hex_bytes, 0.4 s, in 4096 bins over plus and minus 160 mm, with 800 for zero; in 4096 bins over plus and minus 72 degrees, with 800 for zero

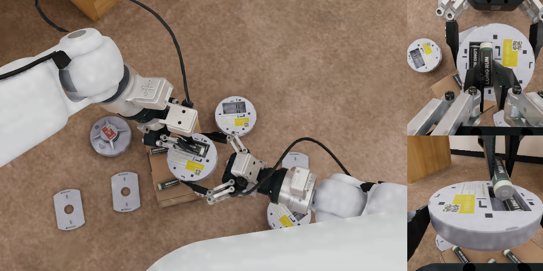R -28 976 262, -92 17 35, 36 -1 93, 97. L -26 938 274, 44 88 -16, -35 0 -94, 13. Camera 1192, 0 95 30, 100 0 0

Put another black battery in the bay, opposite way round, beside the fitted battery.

8008008008008008006D27D78048A07F3814807FFF
